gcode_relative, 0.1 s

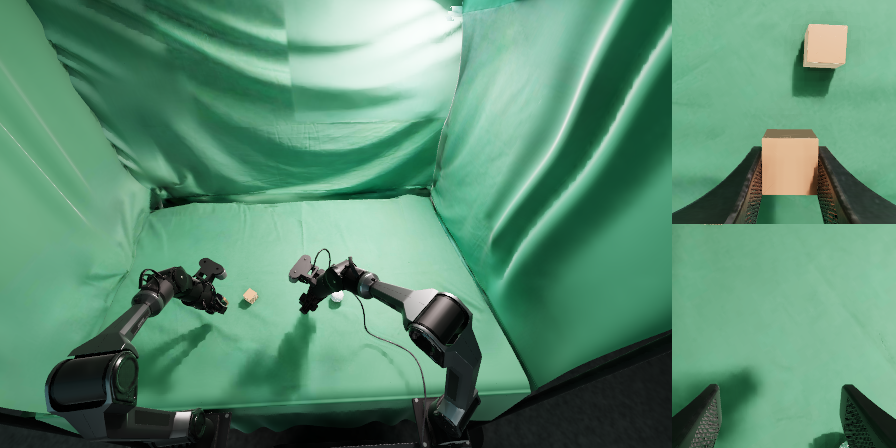R 318 21 86, 26 40 -88, 83 -56 -1, 67. L 303 284 91, 27 -20 -94, -54 -84 2, 29. Camera -109 -34 896, 65 -3 -76, -6 -100 -1

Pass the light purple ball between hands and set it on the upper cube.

T1 G91 G1 X-1.5 Y-14.4 Z0.6 A0.2 B0.0 C0.1 S71.9
T2 G91 G1 X1.4 Y-4.4 Z-1.0 A0.2 B-0.1 C-0.3 S24.6
